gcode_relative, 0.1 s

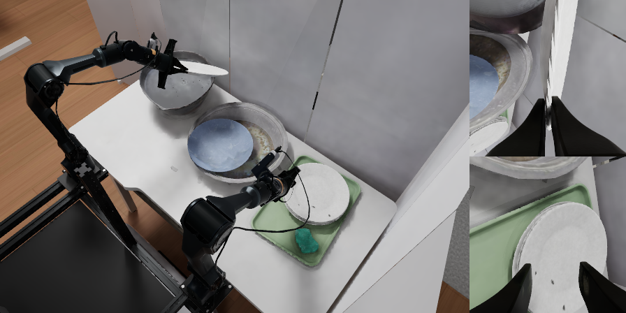R 369 -292 153, 60 7 -79, 78 -23 58, 41. L 430 207 293, 68 -32 -66, 73 29 62, 5. Camera -173 -561 1198, 42 37 -83, 66 -75 0

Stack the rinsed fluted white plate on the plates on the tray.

T1 G91 G1 X1.7 Y6.0 Z2.7 A0.0 B-1.6 C0.5 S40.1
T2 G91 G1 X2.3 Y-13.1 Z-2.6 A0.2 B-0.8 C-2.4 S0.0
